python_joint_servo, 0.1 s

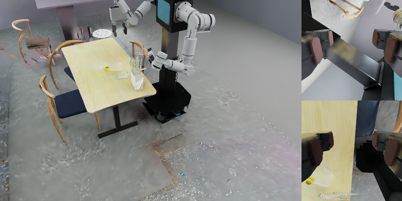R joints 152 -109 -63 -99 121 -142 -143, 353 -433 169, -1 0 -100, -100 -2 1, 101. L joints -96 -85 90 -114 -89 119 -54, 235 107 170, -39 -86 -33, 30 -46 84, 102. Camera 1020 1642 1186, -33 -66 -67, -90 44 0
right.servo_j([2.661, -1.894, -1.103, -1.726, 2.115, -2.478, -2.494])
right.gripper.move(0.101)
left.servo_j([-1.682, -1.492, 1.567, -1.984, -1.546, 2.071, -0.939])
left.gripper.move(0.102)

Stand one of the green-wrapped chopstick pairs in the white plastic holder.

left.servo_j([-1.456, -1.532, 1.408, -1.960, -1.502, 1.987, -0.520])
